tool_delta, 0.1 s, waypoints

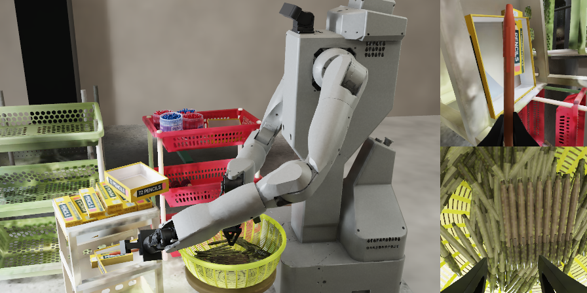R 39 901 1488, -1 100 -3, 2 -3 -100, 47. L -271 889 1405, -51 59 63, -16 -78 60, 8. Camera 1286, 0 34 94, 100 0 0

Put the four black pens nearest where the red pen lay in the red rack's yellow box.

R498507531504501493501 L503498496501501501492
